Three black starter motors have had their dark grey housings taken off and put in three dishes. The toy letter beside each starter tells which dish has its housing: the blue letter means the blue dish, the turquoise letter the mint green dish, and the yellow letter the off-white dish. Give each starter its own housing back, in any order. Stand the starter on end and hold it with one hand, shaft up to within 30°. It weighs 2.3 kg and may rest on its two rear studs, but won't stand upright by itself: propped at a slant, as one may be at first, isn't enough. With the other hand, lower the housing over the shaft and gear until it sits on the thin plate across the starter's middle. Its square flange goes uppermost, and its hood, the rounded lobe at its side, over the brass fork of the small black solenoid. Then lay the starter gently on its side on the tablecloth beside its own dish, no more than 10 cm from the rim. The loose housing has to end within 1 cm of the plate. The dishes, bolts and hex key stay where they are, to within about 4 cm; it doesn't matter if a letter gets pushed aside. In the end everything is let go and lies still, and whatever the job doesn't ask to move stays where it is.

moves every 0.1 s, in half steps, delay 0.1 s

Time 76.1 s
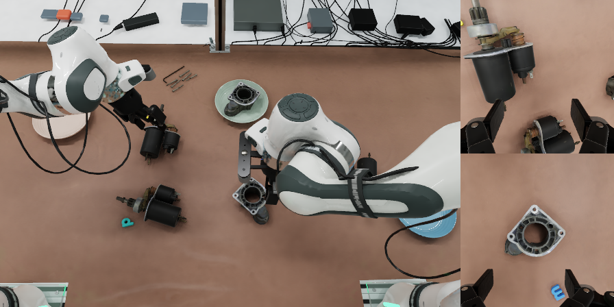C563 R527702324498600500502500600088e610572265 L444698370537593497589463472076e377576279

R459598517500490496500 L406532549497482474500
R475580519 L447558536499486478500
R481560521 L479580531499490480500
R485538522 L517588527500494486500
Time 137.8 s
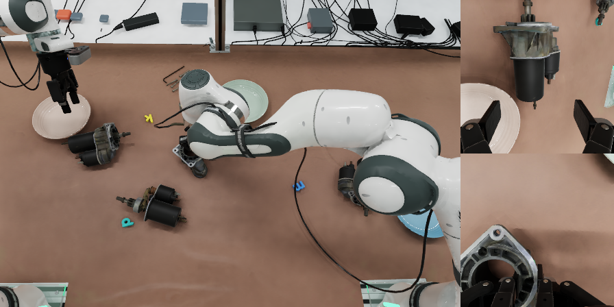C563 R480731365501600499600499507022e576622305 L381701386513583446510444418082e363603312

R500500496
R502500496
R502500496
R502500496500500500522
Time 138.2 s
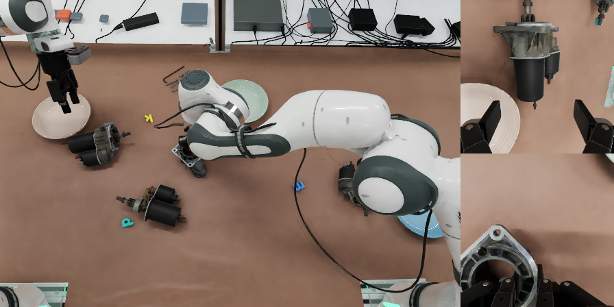C563 R480731365500600500600500507022e575622305 L381701386513583446510444418082e363603312

R502500496500500500522
R502500496500500500522
R502498496500500500513
R502494498
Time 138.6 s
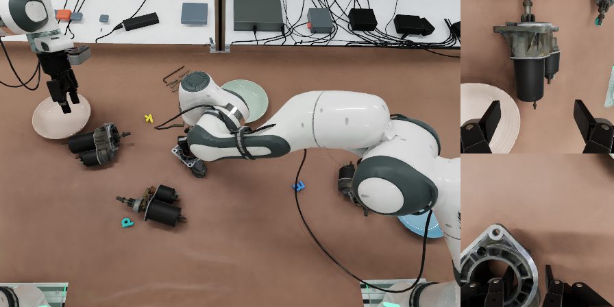C563 R480732365500600500600500508044e575622305 L381701386513583446510444418082e363603312

R502490500
R502488500
R502488500
R502490500
R504492498
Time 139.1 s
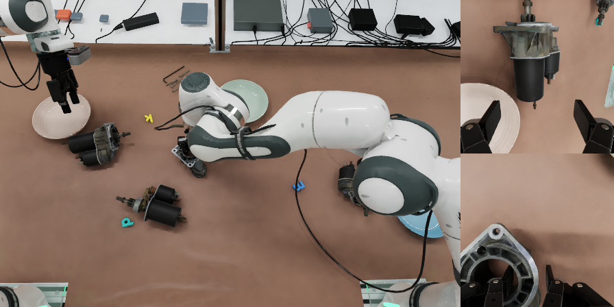C563 R480732365500600500600500508044e575622305 L381701386513583445510444418082e363603312

R504496498
R504500496
R506502496
R506490496
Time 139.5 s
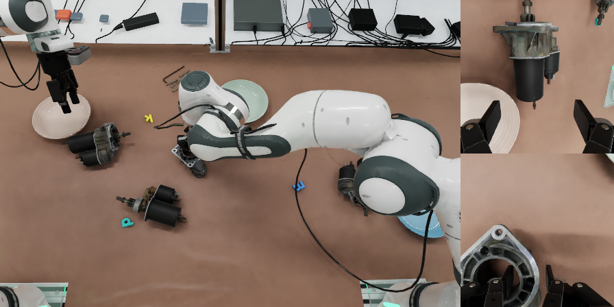C563 R480731365499600500600500508044e576621305 L381701386513583445510444418082e363603312

R504476496
R502440496
R502410496
R496372486500496498532 L506492498502500500506
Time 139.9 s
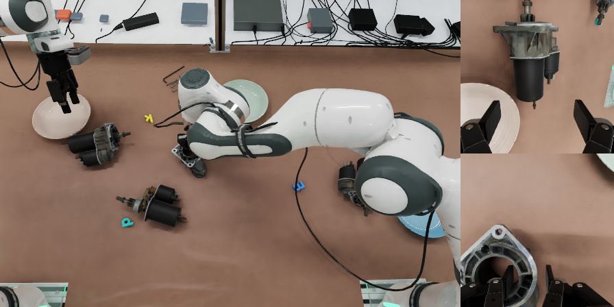C563 R480727366501600501600499508044e576619304 L381701386513583445510444418082e364603312

R491348474500490496532 L514486496504500502506
R479354455502478494531 L536474491510502502506
R472370443506470494517 L557462484518502503500
R458414427510462490500 L591468473526504505500
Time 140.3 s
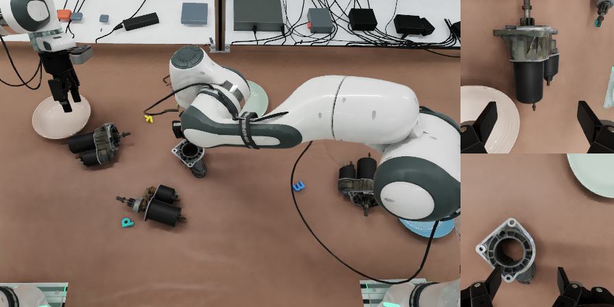C563 R480706363504600504599496513074e577610299 L383700386512584446510445417088e365602311

R451454414512454486500 L615476457532504505500
R441488396519442483500 L640486440536506507500
R434504382525432479500 L654494429538506507500
R426508366529424475500 L660498423540506507500
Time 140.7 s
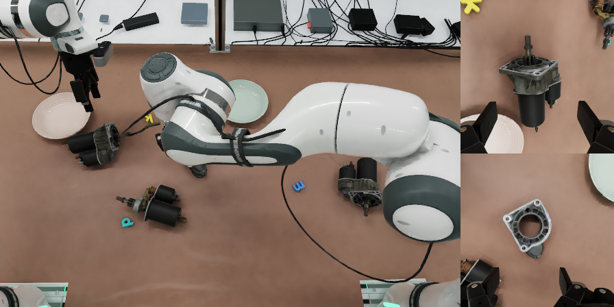C563 R472696349508599512593488536076e574605291 L402697385509591459508458409088e371593304

R422504356531418473500 L658500423542506507500
R422498358529418473500 L650500426544506509500
R424494368529422475500 L644498430544506509500
R431500388525430479500 L628506438540504507500
